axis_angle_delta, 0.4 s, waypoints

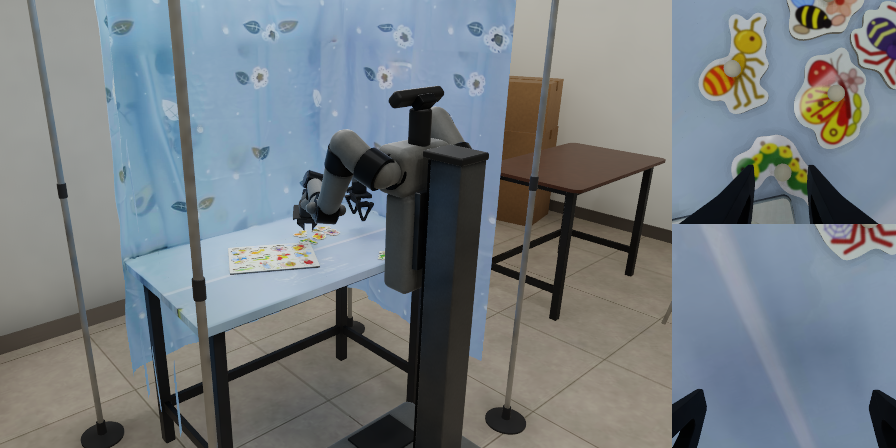R 514 -269 81, 0 0 -100, 94 -33 0, 88. L 577 -75 58, 38 -33 -86, -66 -75 0, 28. Camera -1060 1173 820, 72 -61 -34, -65 -76 0

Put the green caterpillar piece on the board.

right gripper: 9.0
left position: -0.3 0.2 -3.9; rotation: 0.29 -0.20 0.93 1.0; gripper: 2.9
